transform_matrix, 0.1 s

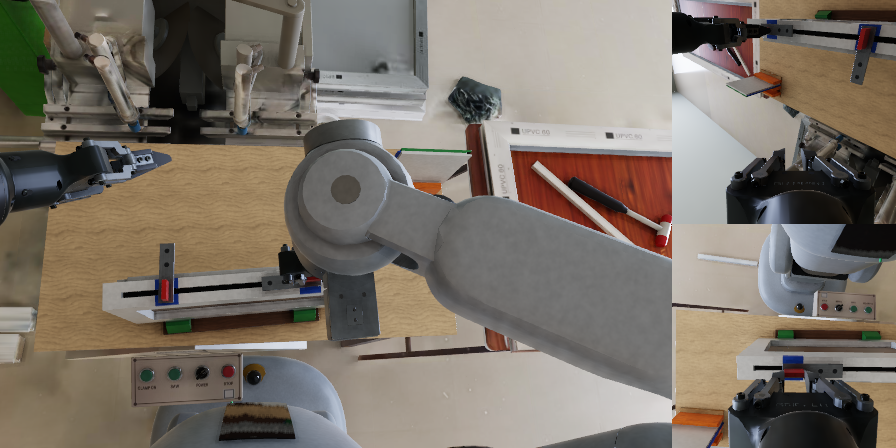R 252 -62 434, 0 0 -100, -11 99 0, 24. L 355 118 532, 43 -58 -69, -10 73 -68, 20. Camera 142 9 1068, 27 -15 -95, 0 -99 16
right matrix: -0.994 -0.109 -0.001 0.252 -0.109 0.994 -0.001 -0.062 0.001 -0.001 -1.000 0.434; gripper: 0.024
left matrix: -0.896 -0.105 0.431 0.355 -0.365 0.726 -0.583 0.118 -0.252 -0.679 -0.689 0.532; gripper: 0.020

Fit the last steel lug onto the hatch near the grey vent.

right matrix: -0.995 -0.102 -0.004 0.252 -0.102 0.995 -0.001 -0.063 0.004 0.000 -1.000 0.431; gripper: 0.000
left matrix: -0.897 -0.105 0.430 0.355 -0.365 0.725 -0.584 0.118 -0.250 -0.681 -0.688 0.532; gripper: 0.021
